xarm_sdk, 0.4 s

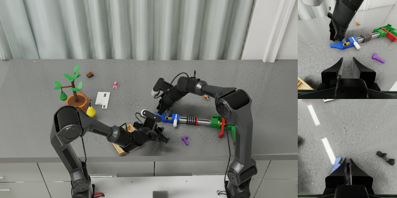R 349 -16 35, 25 44 -86, 88 -47 1, 6. L 211 2 48, 71 -46 -54, -55 -83 -1, 23. Camera -653 64 1065, 71 -2 -70, -2 -100 0
right.set_servo_cartesian([348.9, -15.7, 34.7, 179.0, -30.6, 62.6])
right.set_gripper_position(55)
left.set_servo_cartesian([211.1, 2.2, 48.2, -179.1, -57.4, -34.2])
left.set_gripper_position(196)

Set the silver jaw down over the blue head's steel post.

right.set_servo_cartesian([349.0, -15.7, 27.7, 178.9, -30.5, 62.6])
right.set_gripper_position(0)
left.set_servo_cartesian([211.0, 2.4, 48.0, -179.1, -57.4, -34.2])
left.set_gripper_position(202)
